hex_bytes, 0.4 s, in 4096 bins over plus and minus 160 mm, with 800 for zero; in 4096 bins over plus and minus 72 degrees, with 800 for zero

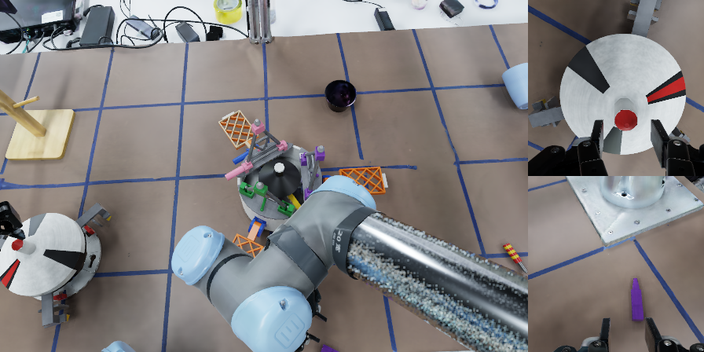R 66 683 11, 55 79 -27, -40 -3 -91, 34. L -518 621 160, 0 100 0, -84 0 -55, 46. Camera 803, -4 91 42, 100 4 0

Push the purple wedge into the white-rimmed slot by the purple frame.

74E823A497FF80A8019C780080080080080080079D
